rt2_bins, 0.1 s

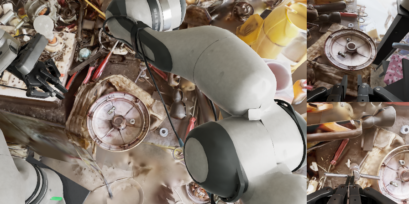R 500 222 129, -15 -2 -99, -96 -24 15, 3. L 270 376 144, 4 -69 -73, -96 -23 17, 22. Camera 46 -60 1013, 35 19 -92, 48 -88 0

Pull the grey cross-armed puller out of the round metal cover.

0 128 128 127 127 128 128 255 128 128 128 128 127 128 192
